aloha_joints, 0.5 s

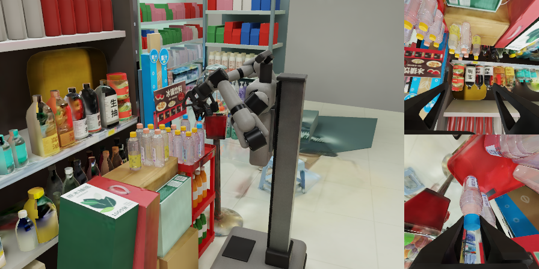R joints -61 70 -66 -118 -35 -8 -69, 421 -237 196, 20 -16 -97, 62 79 0, 30. L joints 48 76 125 -136 18 -68 -81, 279 250 433, 77 -2 -63, 1 100 -2, 89. Camera -345 1682 846, 34 -88 -34, -93 -36 0
[0.832, 1.334, 2.189, -2.371, 0.312, -1.185, -1.407, 0.99, -1.069, 1.230, -1.159, -2.056, -0.603, -0.146, -1.209, 0.33]

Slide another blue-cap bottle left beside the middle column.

[0.832, 1.334, 2.189, -2.371, 0.312, -1.185, -1.407, 0.99, -1.089, 1.234, -1.158, -2.072, -0.590, -0.139, -1.228, 0.20]
